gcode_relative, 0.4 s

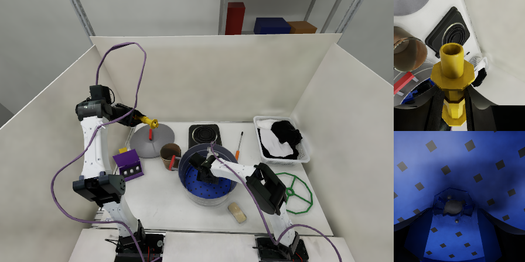R 300 3 24, 39 -9 -92, -20 -98 1, 63. L 444 321 361, 67 -24 -70, 63 -33 71, 24. Camera -75 35 873, 65 4 -76, 3 -100 -2

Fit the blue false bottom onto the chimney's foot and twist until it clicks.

T1 G91 G1 X0.5 Y-0.1 Z-0.1 A0.0 B0.1 C0.0 S61.5
T2 G91 G1 X0.0 Y0.0 Z0.0 A0.0 B0.0 C0.0 S0.0
